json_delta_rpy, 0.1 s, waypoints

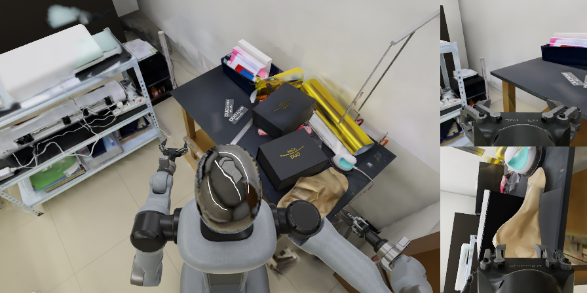R 117 -537 94, 83 44 -33, -21 -30 -93, 54. L 543 226 105, 95 -13 -27, -14 -99 -2, 102. Camera -198 20 1214, 53 -2 -85, -4 -100 -1

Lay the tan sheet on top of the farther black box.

{"right": {"position": {"x": -3.5, "y": 2.4, "z": -13.4}, "rotation": {"roll": 2.1, "pitch": 1.2, "yaw": -0.6}, "grip": 0.47}}
